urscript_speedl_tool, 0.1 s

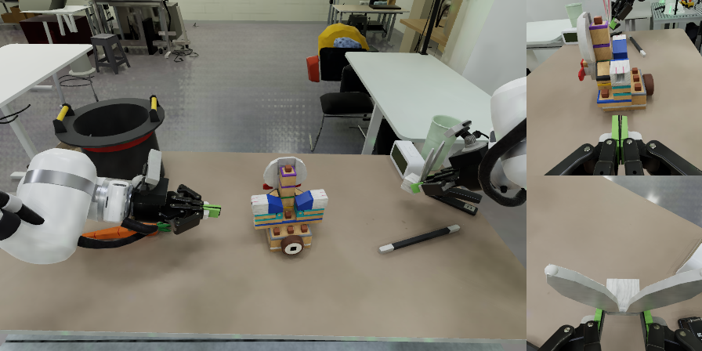R 407 474 567, -44 70 56, 78 0 62, 38. L -101 460 452, 95 27 14, 15 0 -99, 0. Camera 562, 1 62 78, 100 -1 0

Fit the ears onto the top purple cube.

speedl(in_tool([0.193, -0.070, -0.058, -0.22, -0.03, 0.21]), a=5) # right
rq_move(255) # right
speedl(in_tool([0.000, 0.000, 0.000, 0.00, 0.00, 0.00]), a=5) # left
rq_move(255) # left
